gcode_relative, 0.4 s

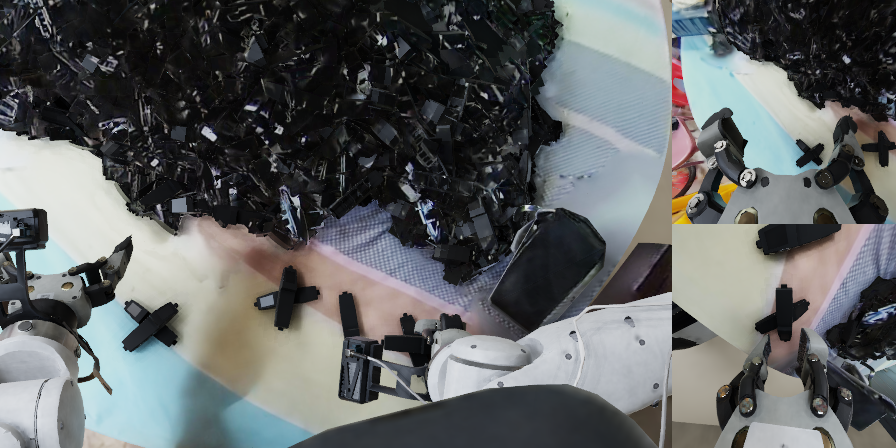R 248 -134 33, 29 0 -96, 90 -33 27, 38. L 456 242 142, 79 -13 -59, -16 -99 0, 120. Camera 188 7 968, 25 -7 -97, -26 -97 0

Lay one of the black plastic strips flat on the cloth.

T1 G91 G1 X0.5 Y-0.6 Z-6.7 A-0.2 B-0.2 C0.3 S22.8
